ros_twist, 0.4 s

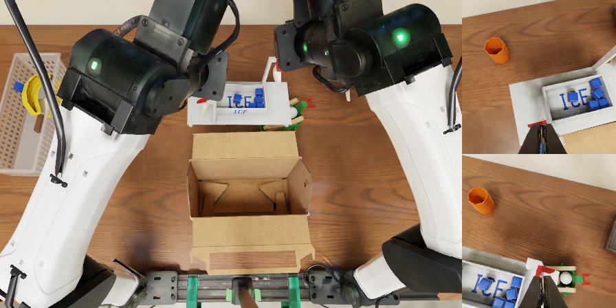R 414 -72 361, 64 19 -74, 28 -96 0, 3. L 352 78 374, 63 -11 -77, -20 -98 -2, 4. Camera 61 33 788, 33 -1 -94, 0 -100 1

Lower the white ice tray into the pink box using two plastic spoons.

right_twist: {linear: {x: -0.081, y: -0.004, z: 0.008}, angular: {x: -0.02, y: 0.05, z: 0.01}}
right_gripper: {position: 0.000}
left_twist: {linear: {x: -0.096, y: -0.002, z: 0.007}, angular: {x: -0.03, y: -0.09, z: -0.16}}
left_gripper: {position: 0.000}
